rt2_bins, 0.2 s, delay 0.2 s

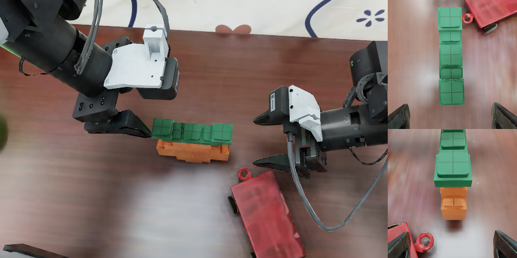R 230 -80 104, 1 84 -54, 100 -2 -2, 70. L 242 93 182, -4 -51 -86, -100 5 2, 69. Camera 54 4 566, 39 5 -92, 6 -100 -3

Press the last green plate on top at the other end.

0 128 128 128 128 128 128 72 128 128 128 128 128 128 74
